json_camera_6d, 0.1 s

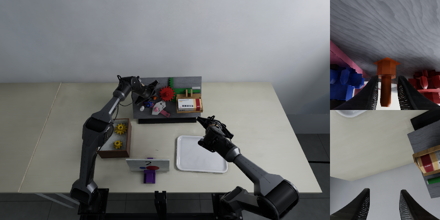R 225 60 922, 24 -18 95, -87 -48 13, 37. L -60 -71 1103, 47 23 86, 69 -70 -19, 25. Camera 1030, -1 -56 -83
{"right": {"position": [0.225, 0.060, 0.922], "rotation": [-0.434, 0.860, 0.268, -0.868, -0.479, 0.131], "gripper": 0.037}, "left": {"position": [-0.060, -0.071, 1.103], "rotation": [-0.552, -0.680, 0.483, 0.692, -0.697, -0.189], "gripper": 0.025}}

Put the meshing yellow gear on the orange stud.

{"right": {"position": [0.225, 0.060, 0.922], "rotation": [-0.434, 0.860, 0.268, -0.868, -0.479, 0.131], "gripper": 0.038}, "left": {"position": [-0.074, -0.072, 1.080], "rotation": [-0.539, -0.689, 0.485, 0.708, -0.682, -0.182], "gripper": 0.025}}
